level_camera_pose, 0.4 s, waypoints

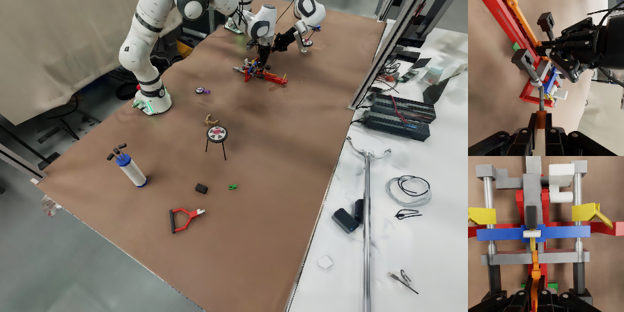R 162 798 1204, -2 100 1, 46 0 89, 10. L 233 736 1324, -82 52 -25, -49 -86 -16, 13. Camera 852, -1 82 57, 100 2 0
R540700551498600501546500589010 L558684581418552475451414484013

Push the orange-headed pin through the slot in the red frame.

R540700551492600504545500589000 L558684581418552475451414484000
